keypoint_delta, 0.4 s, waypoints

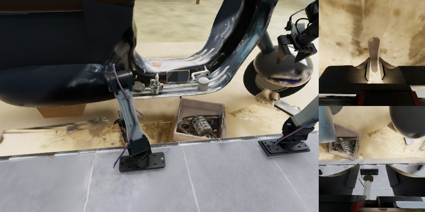R 609 355 676, -5 89 45, 99 0 11, 87. L -173 818 529, -15 94 31, 91 1 41, 29. Camera 593, 0 70 72, 100 0 0

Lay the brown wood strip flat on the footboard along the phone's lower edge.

R500500500 L514336479475501488528501511
